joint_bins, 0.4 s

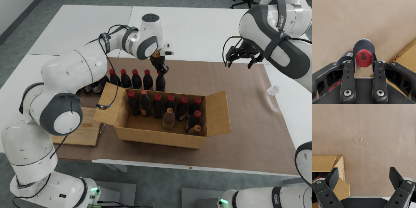R joints 3 -2 3 -95 -1 94 9, 550 -347 332, 0 -1 -100, -4 -100 1, 88. L joints -13 28 -28 -79 11 113 8, 620 24 195, 9 -11 -99, -73 -69 2, 32. Camera -7 -3 871, 52 5 -85, 7 -100 -1

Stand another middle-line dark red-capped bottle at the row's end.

128 128 128 128 128 128 128 255 129 127 128 125 127 131 129 1
